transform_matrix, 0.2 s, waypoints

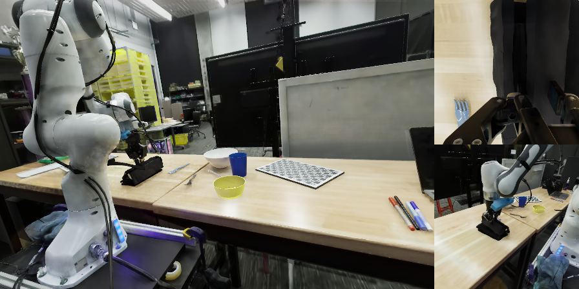R 415 177 73, -2 -10 -99, 12 99 -10, 31. Camera -385 -563 358, 91 36 -22, 34 -93 -12
matrix: -0.992 0.124 -0.016 0.415 0.125 0.987 -0.104 0.177 0.003 -0.105 -0.994 0.073; gripper: 0.031

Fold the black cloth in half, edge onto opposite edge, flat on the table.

matrix: -0.991 0.133 -0.022 0.419 0.134 0.972 -0.191 0.194 -0.004 -0.192 -0.981 0.060; gripper: 0.030
